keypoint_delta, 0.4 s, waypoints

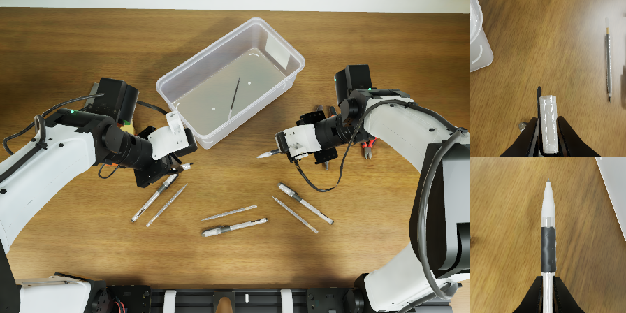R 132 683 283, -58 81 6, -31 -29 91, 9. L -110 649 225, 55 83 6, 32 -14 -94, 13. Camera 747, 1 93 36, 100 -1 0

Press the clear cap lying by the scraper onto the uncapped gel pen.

R512494424427398591447387569 L589397498463519486466520458
